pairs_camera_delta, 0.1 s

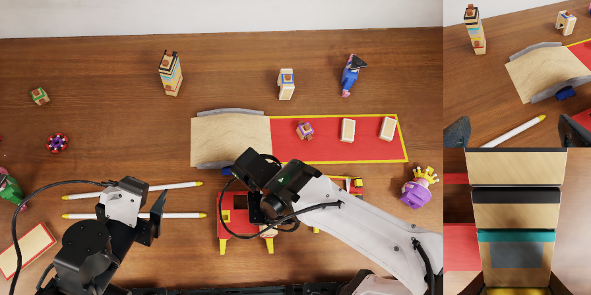R 105 149 710, 0 36 93, 100 -2 0, 31. L -140 80 597, 31 -63 72, 94 33 -12, 65. Camera 793, 0 -36 -93

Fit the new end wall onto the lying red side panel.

R: position x=+0 y=+0 z=+0 rotation rx=+0.1 ry=+0.0 rz=+0.0 grip=+19 | L: position x=+0 y=+0 z=+0 rotation rx=-0.1 ry=+0.0 rz=+0.0 grip=+1
